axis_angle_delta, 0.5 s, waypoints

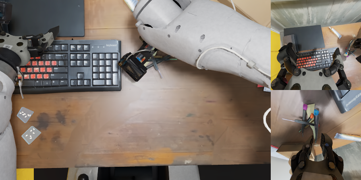R 439 -52 55, 0 1 -100, 68 73 1, 25. L 450 240 207, 78 -14 -61, -16 -99 3, 121. Camera 290 -6 858, 1 1 -100, 1 -100 -1

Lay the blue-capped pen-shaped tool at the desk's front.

right position: -0.2 0.0 -3.3; rotation: -0.42 0.91 0.03 0.2; gripper: 2.4
